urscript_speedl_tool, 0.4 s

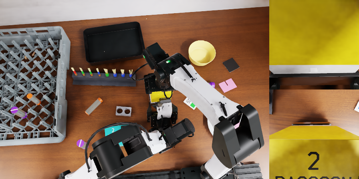R 89 793 321, 0 98 19, 99 -3 13, 78. L 92 901 282, -12 41 90, 99 -1 14, 78. Camera 915, -1 93 36, 100 1 0

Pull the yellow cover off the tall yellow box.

speedl(in_tool([0.001, 0.000, 0.001, -0.01, 0.01, 0.00]), a=5) # right
rq_move(153) # right
speedl(in_tool([0.026, 0.004, -0.003, 0.03, 0.08, -0.05]), a=5) # left
rq_move(154) # left
